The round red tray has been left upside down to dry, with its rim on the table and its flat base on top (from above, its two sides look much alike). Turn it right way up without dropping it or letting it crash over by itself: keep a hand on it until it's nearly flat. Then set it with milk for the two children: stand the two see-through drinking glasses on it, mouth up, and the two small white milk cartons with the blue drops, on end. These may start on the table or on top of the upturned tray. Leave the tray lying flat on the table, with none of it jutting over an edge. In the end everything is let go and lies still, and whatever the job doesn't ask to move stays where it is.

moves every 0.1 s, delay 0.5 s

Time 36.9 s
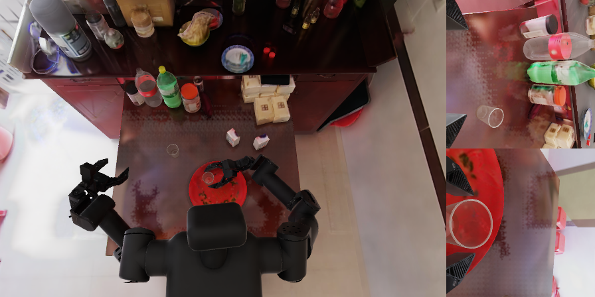C572 R482827314416550477473500596076e584763266 L389783327533558574592497461103e425777226

R517474507
R518467507
R519462508
R512452506501500500512
R505446503501500499512
R501464502501500500509
R501487502
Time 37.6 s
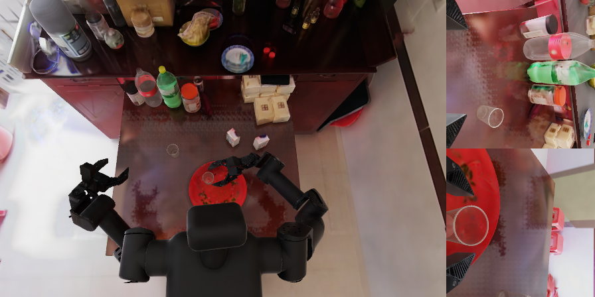C572 R488818315416549476473500596076e591760266 L389783327533558574592497461103e425777226

R502501500
R502501500
hold
hold
hold
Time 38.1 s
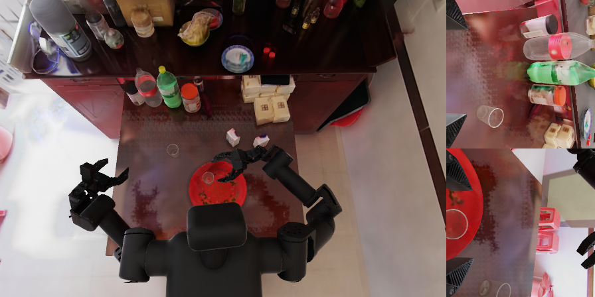C572 R492798317416550476473499596087e599754266 L389783327533558574592497461103e425777226

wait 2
R496501503500502500500e498502500
R484505510500506501500e491507500
R468510520501511503500e480515501
R456516527500516503500e471521500
R449520532499520503500e463524498
R444521534500523503500e457526497
R445523532499524502500e453525494
R449523527498523501500e451522492
R454521523498522499500e451518491
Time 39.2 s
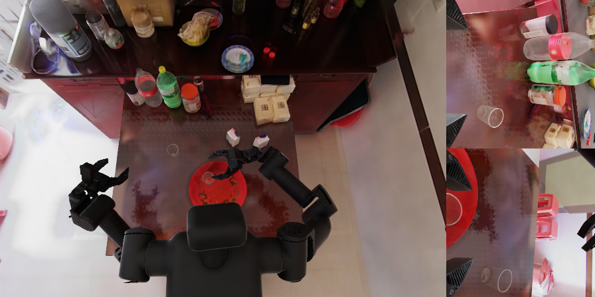C572 R484802324413548488485499599088e594757266 L389783327533558574592497461103e425777226

R461518518498520498500e455514491
R468513512498517499500e461510491
R478511507499512499500e471506492
R487507503499507499500e482503495
R495503501e492501498
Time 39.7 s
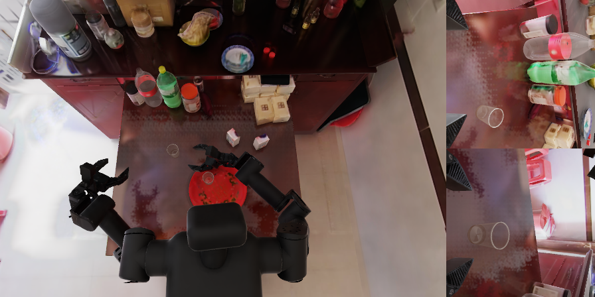C572 R459813343415547525528499596088e573768265 L389783327533558574592497461103e425777226

hold
hold
hold
hold
R489507506
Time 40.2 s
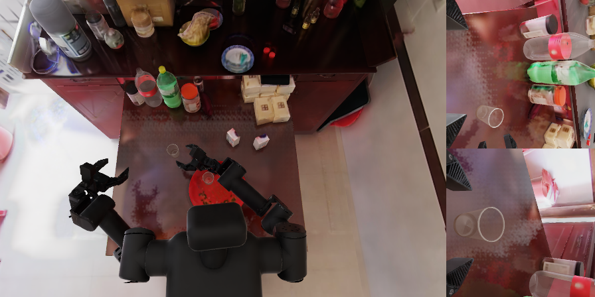C572 R448819348424550542548500588088e558772262 L389783327533558574592497461103e425777226

R479514512
R475514512
R477512511e481487523
R479512511e486483530
R480511512
R487505507502499498460
R497501504503498497460
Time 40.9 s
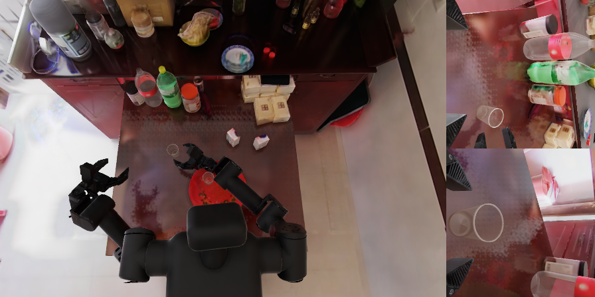C572 R443823351425550543550501587088e552771265 L389783327533558574592497461103e425777226

R499499501501499500460
R499500500500499500470
R499499500500499500482
R499499499500499500485
R499499499500500500486
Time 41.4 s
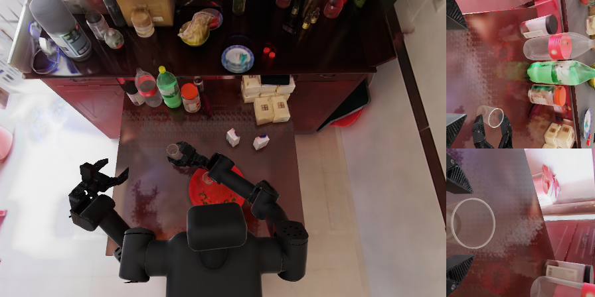C572 R435828355425550543550500587072e546764276 L389783327533558574592497461103e425777226

R499499499500500500486
R499491499
R499482499
R501474497
R505471495
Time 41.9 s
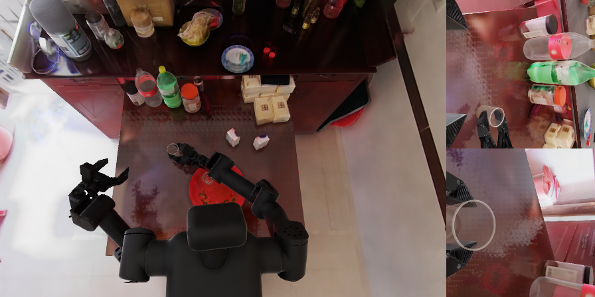C572 R435828356425550543549500587047e546763277 L389783327533558574592497461103e425777226

R509466489e531496507
R512463484e535495507
R507475490
R501488496
R500497499
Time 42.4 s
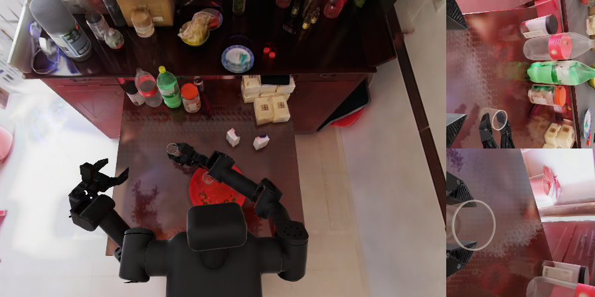C572 R436822354425551542549500587047e550763277 L389783327533558574592497461103e425777226

R499498500
R499498500
R499498500
R499498500
R499498500
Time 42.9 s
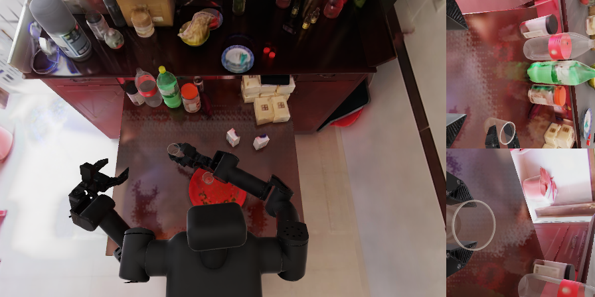C572 R439812350425550543549500587047e560762279 L389783327533558574592497461103e425777226

R499498500
R499498500
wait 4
R507481490500497500490
R515462480500495500490
R520462479501496501490
R521473479502496501490
R522484476500496500490
R515490483
R516493483500498500490
R521495476500497500490
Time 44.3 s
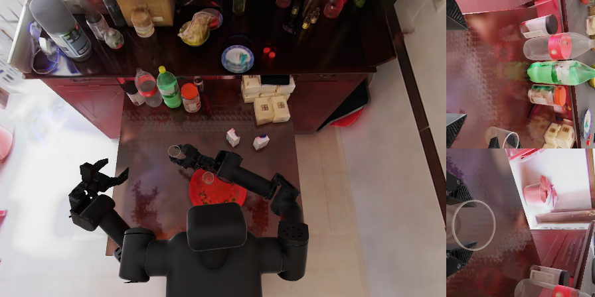C572 R442803344423550539545501589047e567761279 L389783327533558574592497461103e425777226

R525495473500496499490
R517497480500497499490
R517499481500497500490
R521502475500496500490
R524504471500495500490
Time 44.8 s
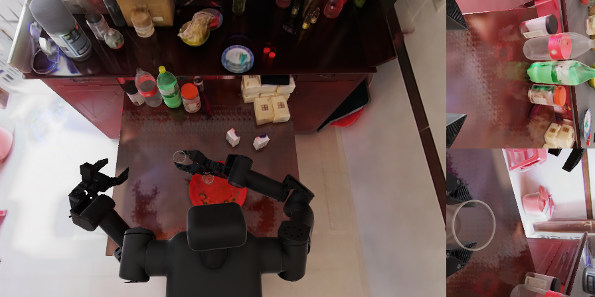C572 R450796334420550535540500592047e578760277 L389783327533558574592497461103e425777226

R516504479500497500490
R517508480500497499490
R520510475500495500490
R523514471499495499490
R516511479499497499490
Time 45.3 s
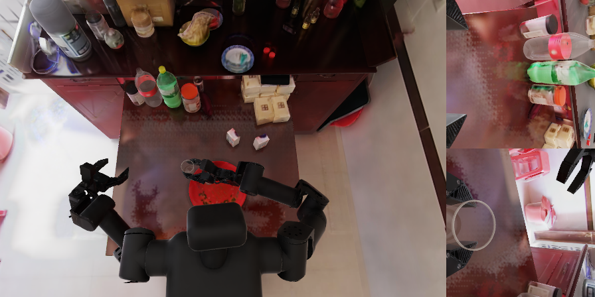C572 R460794323418550530534500594047e591757271 L389783327533558574592497461103e425777226

R515513480500496500490
R517518478500494500490
R521526474499494499490
R516520483499496499490
R513524485499495499490
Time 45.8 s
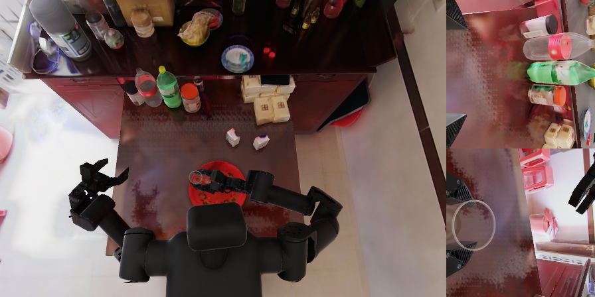C572 R469798310416550523526500596047e602753264 L389783327533558574592497461103e425777226

R512528486500493499490
R515535484499493498490
R512526488499495499490
R508523493499496499490
R504522496500496499490
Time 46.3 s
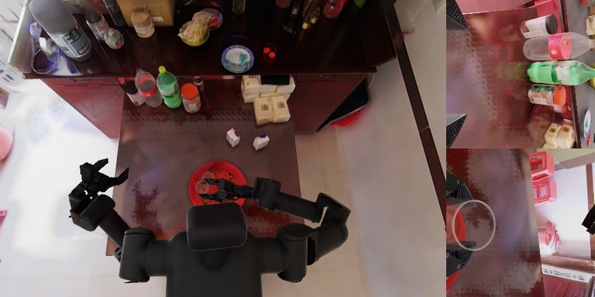C572 R477805299414549514516500599047e608749258 L389783327533558574592497461103e425777226

R502521497500497499490
R501512498
R501510498500498500490
R500510497
R501512498499498500490
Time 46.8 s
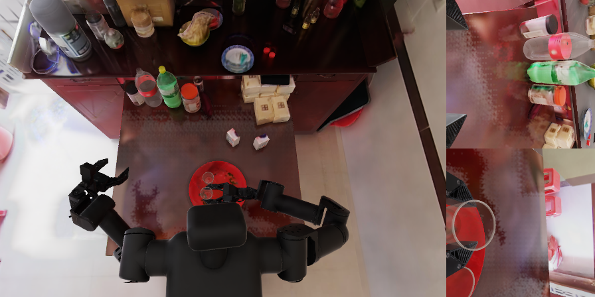C572 R481817294413550505506500600047e608750256 L389783327533558574592497461103e425777226

R501509497
R501508499500499499490
R500508498
R500508498500498500490
R501507499
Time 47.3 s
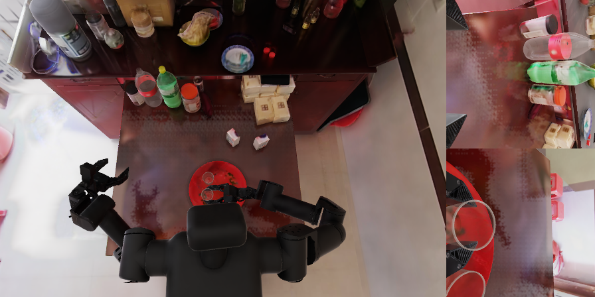C572 R482823293413550502502500600047e606752256 L389783327533558574592497461103e425777226

R501505500
R500503499
R499502499
hold
hold
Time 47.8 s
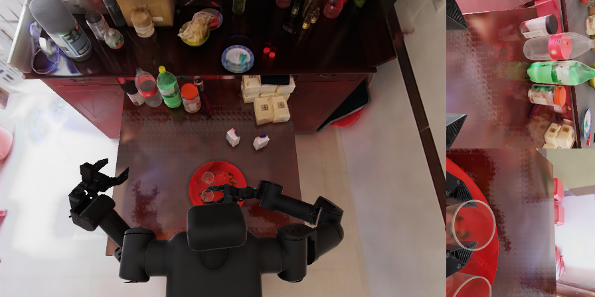C572 R482826292413550499499500600047e605753257 L389783327533558574592497461103e425777226

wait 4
R500500499500500500531
R500500499500500500531
R500500500500500500525
R500500500500500500510
hold
hold
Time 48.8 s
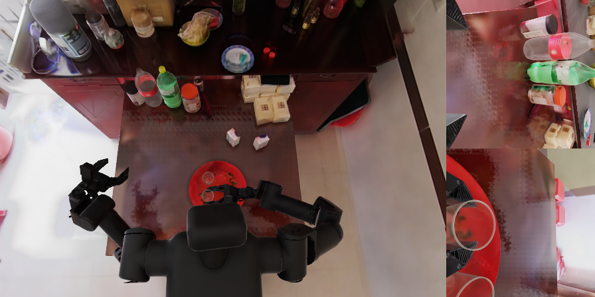C572 R482827292413550499499500600047e604754257 L389783327533558574592497461103e425777226

hold
hold
R507492500
R514484500
R518478503
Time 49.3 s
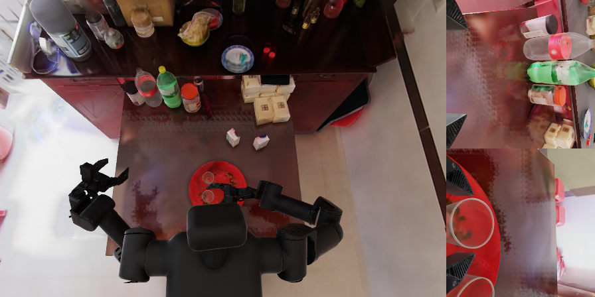C572 R482827292413550499499500600076e605753257 L389783327533558574592497461103e425777226

R518474504
R518467504501500500490
R520462504501500499490
R513475505501500499492
R505490504
R501499501
hold
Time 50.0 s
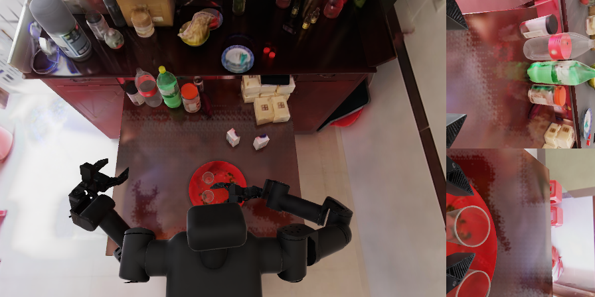C572 R488818291413549498499501600076e611747255 L389783327533558574592497461103e425777226

R501500502
R501500502
R502500502
R502500502
R501500502
R501500502
R501500502
R501500502
R501500502
R501501520501506500500e498503500
R505503567503521501500e493511500
R518507619504538503500e485522500
R542510647503549503500e480528498
R569514642500552502500e478529495
R579517610497547502500e481525493
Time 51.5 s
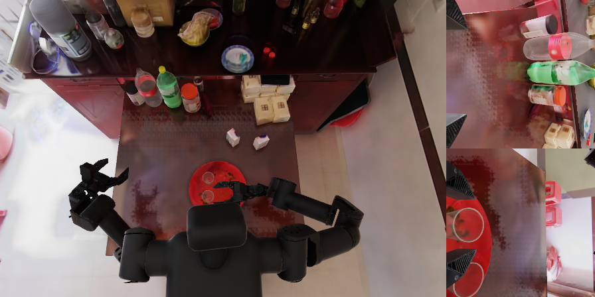C572 R492810293413550500500500600067e615742254 L389783327533558574592497461103e425777226

R561516563497531502500e487516494
R527509522498512501500e494507496
R506503504
hold
hold
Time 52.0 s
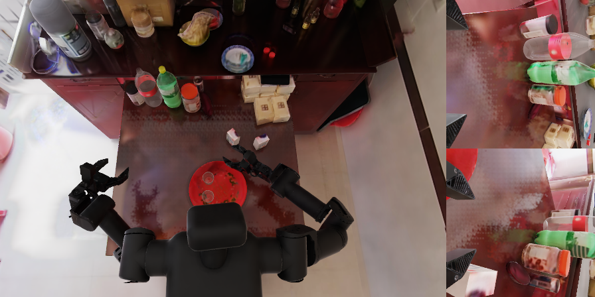C572 R514814354435546561567497574067e608751254 L389783327533558574592497461103e425777226

hold
hold
R493508509
R486514520
R482514522
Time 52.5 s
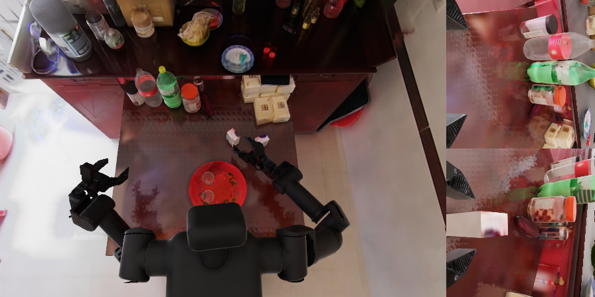C572 R525817364447547570580500560067e605755253 L389783327533558574592497461103e425777226

R484512521
R485511519
R485510519
R490505512501500500460
R495501504501500500460
R499499501501500500464
R499500500500500500482
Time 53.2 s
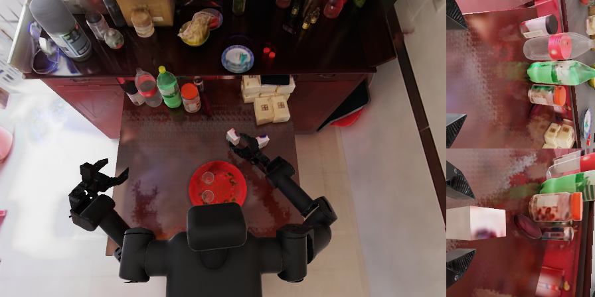C572 R519824373447548570580500560067e596760259 L389783327533558574592497461103e425777226

R500500500500500500483
R500500500500500500483
R499500500500500500483
R499491500
R499483500
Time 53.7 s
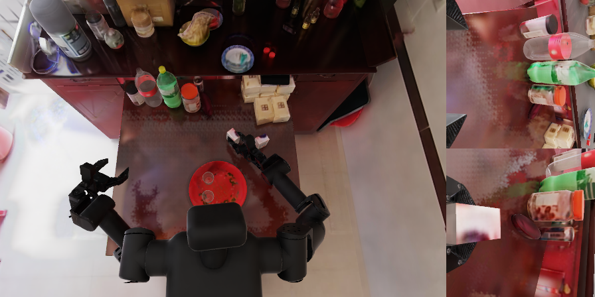C572 R516826377447547571580500560039e591761262 L389783327533558574592497461103e425777226

R499474497
R499469495
R497464487
R496461481
R497472488
R499488497
R501497501
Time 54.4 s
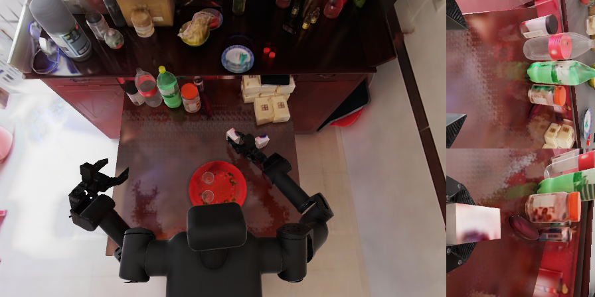C572 R516820375447548570580501560039e594760261 L389783327533558574592497461103e425777226

R500497502
R500496502
R500496502
R500496502
R500496502
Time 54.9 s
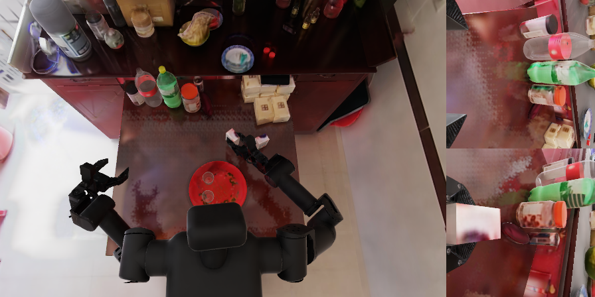C572 R515810369447548570580501560039e600756258 L389783327533558574592497461103e425777226

R500496502
R500496502
R500496502
R500497501
R500498501
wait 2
R498498485
R495496471500502500490
R493498462
R492501460499501500490
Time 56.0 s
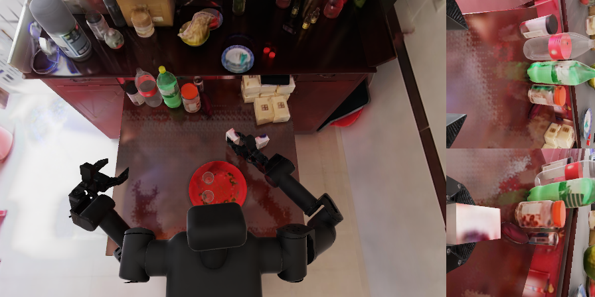C572 R515809370447547570580500560040e601756258 L389783327533558574592497461103e425777226

R494503460
R492504458499501500490
R495505470
R494507469
R495508466500501500490
R492511458499501500490
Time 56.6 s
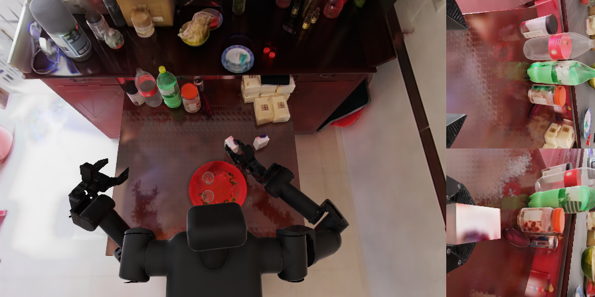C572 R513807356450547573582499557040e605755251 L389783327533558574592497461103e425777226

R493510468
R494512470499501500490
R495514468
R492519461498501501490
R494514471
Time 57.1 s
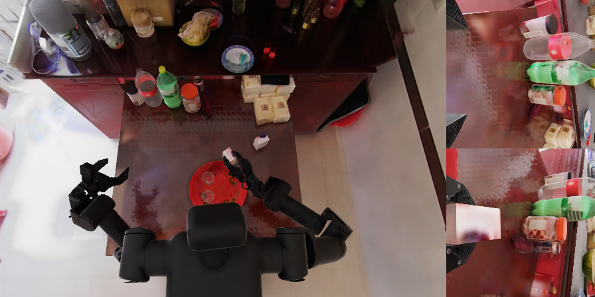C572 R510808341452546574584499555040e608755243 L389783327533558574592497461103e425777226

R494517479
R496519486
R497520487498501499490
R498513490
R498510492
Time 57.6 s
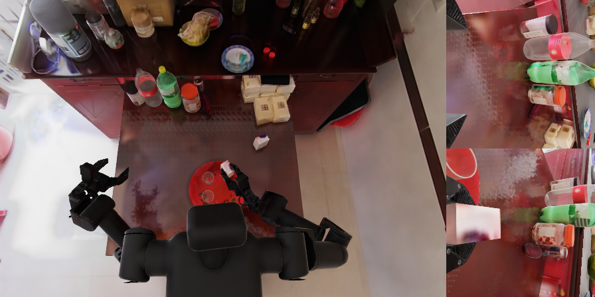C572 R508813328454546576585499553040e608755236 L389783327533558574592497461103e425777226

R498511492
R497511492
R497510492
R498508493
R498508493
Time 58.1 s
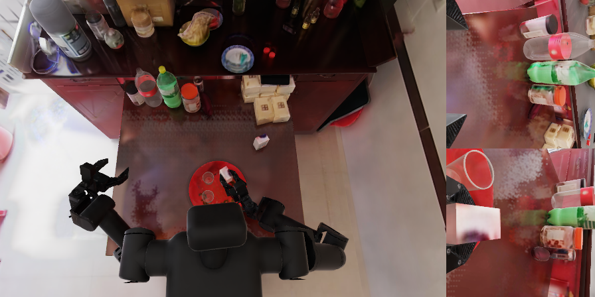C572 R507819322455547576586499552040e606757233 L389783327533558574592497461103e425777226

R497508493499500501490
R497508493
R498506493
R498504495
R498503496
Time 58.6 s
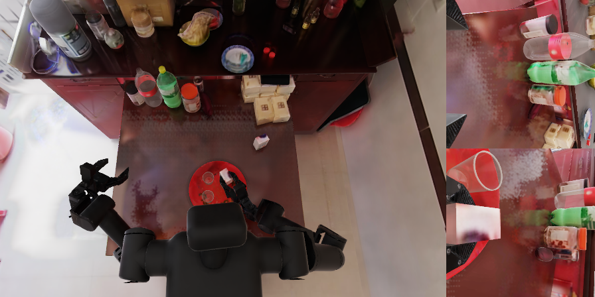C572 R507822321455547576586499551040e605758232 L389783327533558574592497461103e425777226

R498503496
R498502496
R498502496
R498502497
R498502498
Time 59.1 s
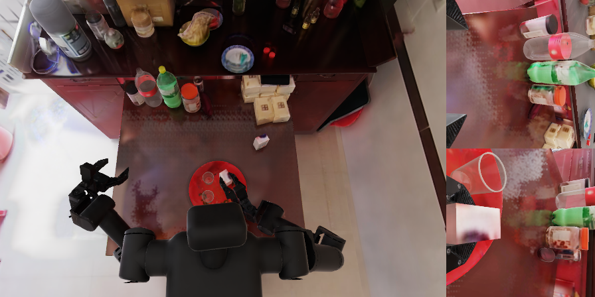C572 R506824320455547576586500551040e604759231 L389783327533558574592497461103e425777226

R498502498
R499501498
R499501498
R499501498
R499501498
R499501498
R499501498
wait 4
R500500500500501500521
R500500500500501500521
R500500500500500499518
R501501500500500499507
hold
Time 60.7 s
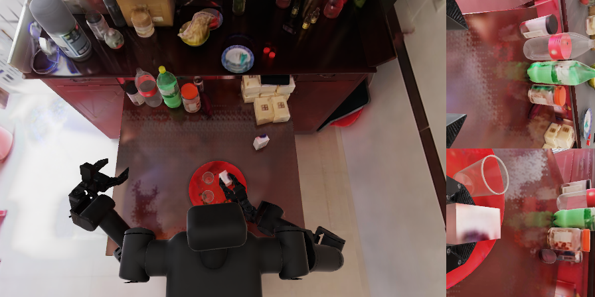C572 R506825319454547576586500551040e604759231 L389783327533558574592497461103e425777226

R501502500
R501502500
R502502500
R506494494
R509487488
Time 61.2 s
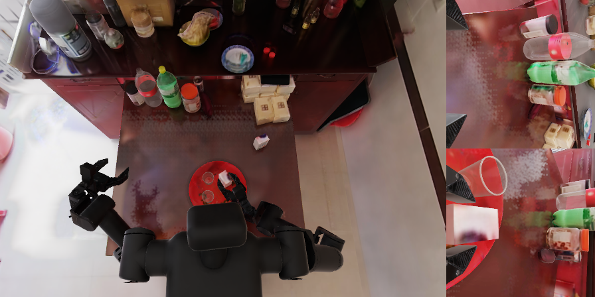C572 R505824319455547576586500551059e604759230 L389783327533558574592497461103e425777226

R510481485
R511478485
R512470485
R512465483
R508455490
R503449496
R501444501501499500530
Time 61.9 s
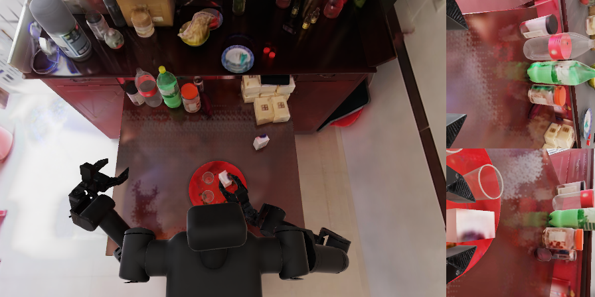C572 R508818315455546576586500551059e609754229 L389783327533558574592497461103e425777226

R501444501501499500530
R501466502501500499523
R500487502501500499509
hold
hold
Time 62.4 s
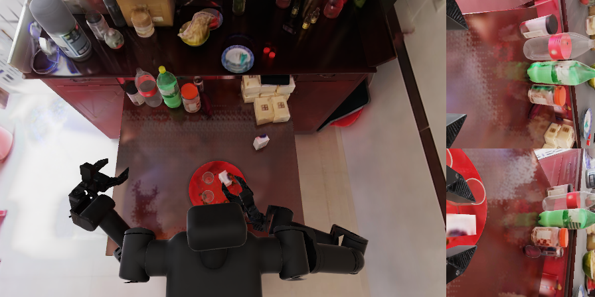C572 R511796309455547576586501551062e618743231 L389783327533558574592497461103e425777226

hold
hold
R502504505501499499500e500500501
R507514517501498496500e499502502
R517528534501498493500e497506504
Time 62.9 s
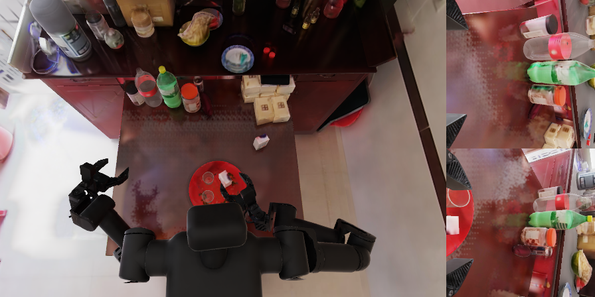C572 R511785310455547576586500551089e621738234 L389783327533558574592497461103e425777226

R529537551500499491500e495509506
R543542564498500490500e493511507
R556540571496503490500e492512508
R567535571494506493500e492511509
R571527566492507497500e492510509
R571520556492508499500e493509508
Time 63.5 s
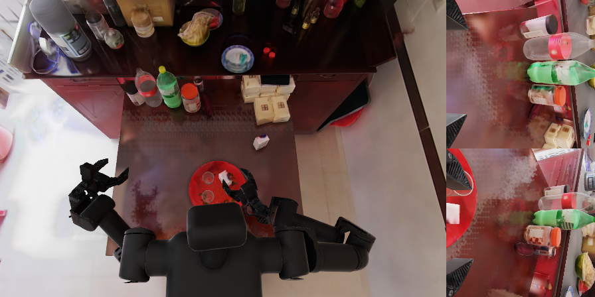C572 R515792318455550574584495554089e620739235 L389783327533558574592497461103e425777226

R563512544492509502500e494508507
R549508529493508504500e495506505
R531503518496505503500e497504503
R513502507e499502501
R503501502
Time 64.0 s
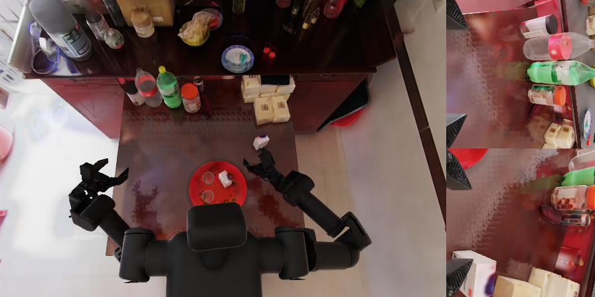C572 R540810346463562569585492552089e617744239 L389783327533558574592497461103e425777226

R501502500
R502502499
R501502499
R501502499
R501502499
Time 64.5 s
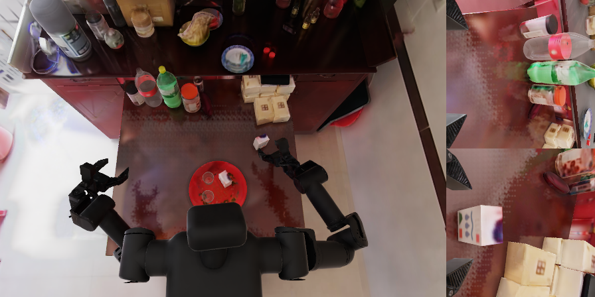C572 R560814359467567567590500544089e614747241 L389783327533558574592497461103e425777226

R501502499
R501502499
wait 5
R496510510
R491519519
R487520521
R488516521501499500500
R490515520
R489515519
R492508512500500501460
R496501505500500501460
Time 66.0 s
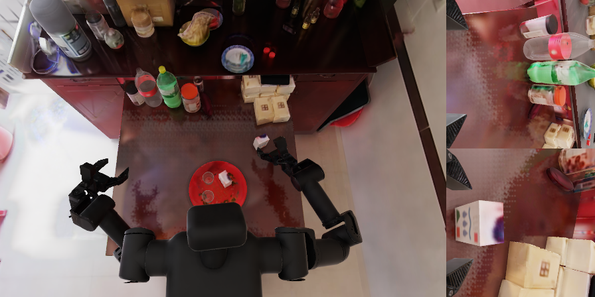C572 R559820362467567566590500544089e611751244 L389783327533558574592497461103e425777226

R500498502501500500462
R499498501501500500480
R499498501500500500483
R500499501500500500483
R500499502500500500483
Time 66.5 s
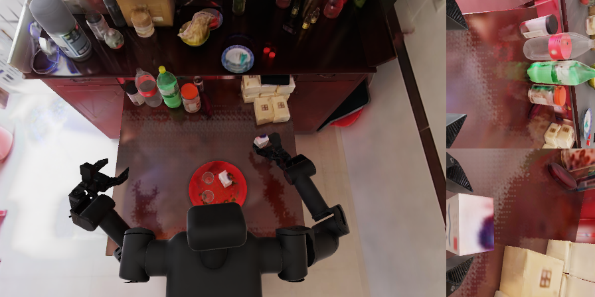C572 R555827370467567566589500545074e604756251 L389783327533558574592497461103e425777226

R499490501
R499482501
R497473499
R497469497
R492465490
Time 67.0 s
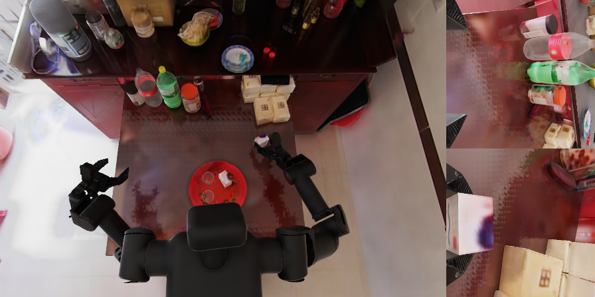C572 R555827370467567566589500545063e604756251 L389783327533558574592497461103e425777226

R489461486
R492472492
R498487499
R502497501
R500496502
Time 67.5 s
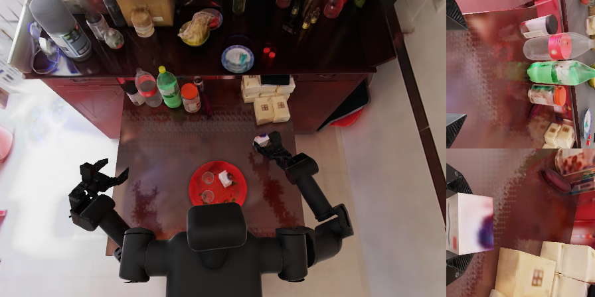C572 R554818367467568565589501545063e607754250 L389783327533558574592497461103e425777226

R500495503
R500495503
R500495503
R500495503
R500495502
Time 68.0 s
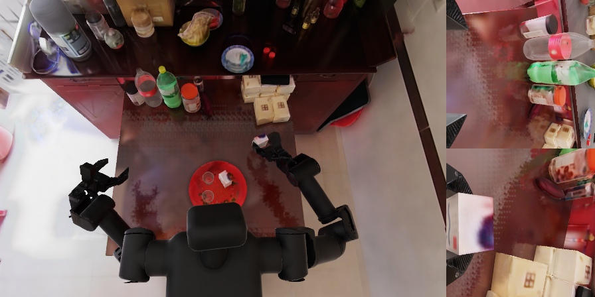C572 R551811364466568566589501545063e609752248 L389783327533558574592497461103e425777226

R500497501
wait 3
R499498486500499500490
R498496471500497500490
R497497465500496500490
R499500464500496500490
R500501462500496500490
R500502460499496499490
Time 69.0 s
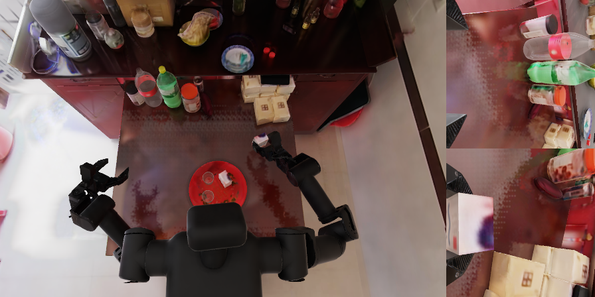C572 R551810363466567566589500545063e610751247 L389783327533558574592497461103e425777226

R500503473
R496503474499498500490
R492502469500497500490
R489504462499496500490
R494505474
